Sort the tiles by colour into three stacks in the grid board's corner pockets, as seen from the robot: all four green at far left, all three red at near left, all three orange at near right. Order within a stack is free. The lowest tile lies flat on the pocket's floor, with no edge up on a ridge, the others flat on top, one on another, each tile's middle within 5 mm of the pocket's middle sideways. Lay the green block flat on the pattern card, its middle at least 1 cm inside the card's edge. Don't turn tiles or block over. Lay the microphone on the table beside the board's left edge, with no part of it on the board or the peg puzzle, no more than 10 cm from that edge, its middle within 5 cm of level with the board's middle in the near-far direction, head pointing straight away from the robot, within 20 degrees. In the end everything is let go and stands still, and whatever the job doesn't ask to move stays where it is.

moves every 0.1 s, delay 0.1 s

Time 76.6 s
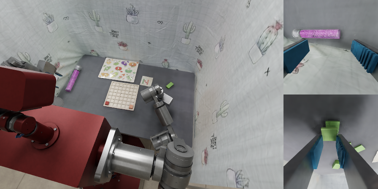C560 R535721366521594527420501560022e536678291 L361692387507594532481533407074e385667333

R497506500
R496507499
R497506499
R498504500
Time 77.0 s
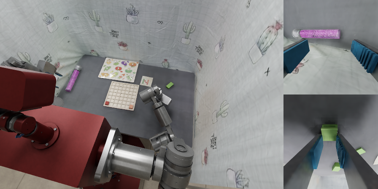C560 R534723366521594527420500560023e535679290 L361692387507594532481533407074e385667333

R499501500500501500514
R500500500500501500513
hold
hold
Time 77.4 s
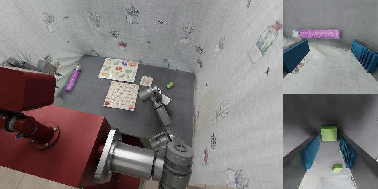C560 R534724366521594527421500561035e535679290 L361692387507594532481533407074e385667333

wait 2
R500503500
R501505499
R501503499500500500479
R500501500500500500479
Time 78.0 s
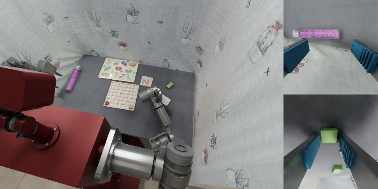C560 R534725366521594527421500561029e535679290 L361692387507594532481533407074e385667333

R500500500500500500492
R500500500500500500492
R500500500500500500492
R499495500
R498490501
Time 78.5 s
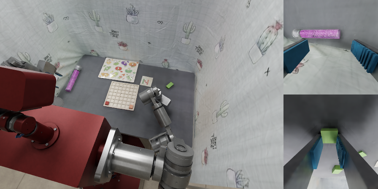C560 R534725365521594527421500561023e535679290 L361692387507594532481533407074e385667333

R500486512500498500490
R503482521500495500490
R503484521500495500490
R503487519500496500490
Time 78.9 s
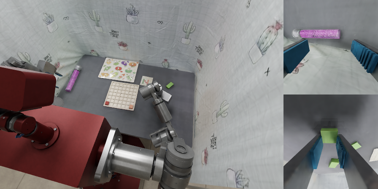C560 R534720371520594527418501557023e535676295 L361692387507594532481533407074e385667333

R502493515500495500490
R501498511500495500490
R501499509500496500490
R502499508500496500490
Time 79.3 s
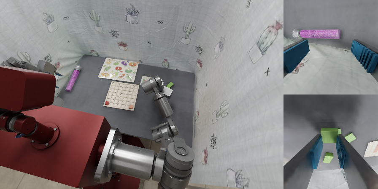C560 R535717377518594528414501551023e536672299 L361692387507594532481533407074e385667333

R501499505
R500500505500496500490
R501501506500493500490
R501500504501494500490
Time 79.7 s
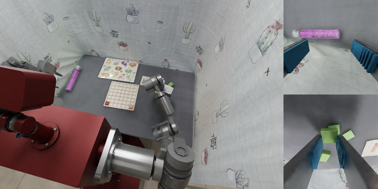C560 R535717379516594529411501545023e537671301 L361692387507594532481533407074e385667333

R500501503500495500490
R500502504500494500490
R500502504500494500490
R500501502500497500490e497501500
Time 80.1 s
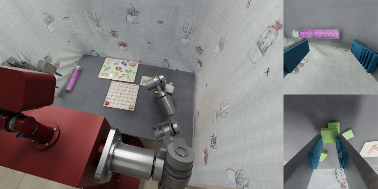C560 R535718381513594531407501537023e539671300 L361692387507594532481533407074e385667333

R500502502500497500490e497502499
R499504502500495500490
R499503501500495500490
R500502501500496500490
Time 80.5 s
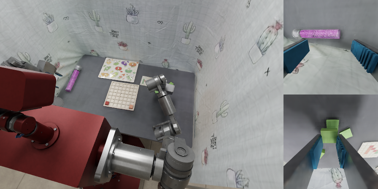C560 R535718382511594532405501531023e539671300 L361692387507594532481533407074e385667333

R499503501
R498504500
R499504499
R499503500
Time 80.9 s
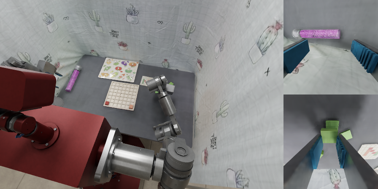C560 R535719383510594533404500529023e539671300 L361692387507594532481533407074e385667333

R499503500
R499503500
R499502500
hold
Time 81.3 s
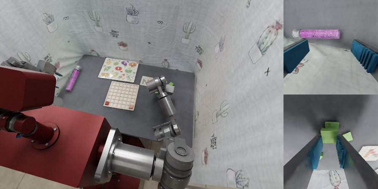C560 R534721382510594532404500528023e539672299 L361692387507594532481533407074e385667333

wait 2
R500503500500501500490
R499506500500503500490
R498507500
R498507500
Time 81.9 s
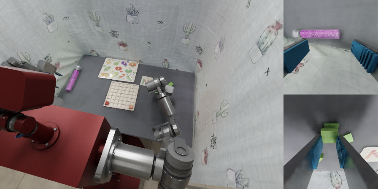C560 R534722383511594532405500531023e538672299 L361692387507594532481533407074e385667333

R498505500
R498503500
R499502500500500500514
R500500500500500500511
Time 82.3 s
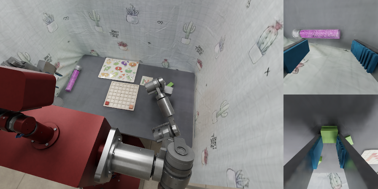C560 R534724383511594532405500531027e538673299 L361692387507594532481533407074e385667333

hold
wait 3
R500500499
R500500497
R501502497
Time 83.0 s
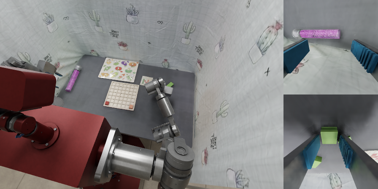C560 R533724382511594532405500531034e538673298 L361692387507594532481533407074e385667333

R501505499
R500504500500500500480
R500501500500499500480
R500500500500499500491
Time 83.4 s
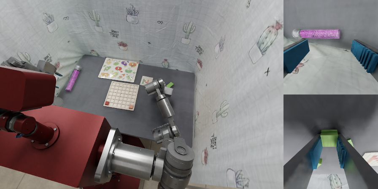C560 R533726382511594532405500531023e538673298 L361692387507594532481533407074e385667333

R500500500500500500491
R500500499500500500491
R499495500
R497490501
R494485510500495500490
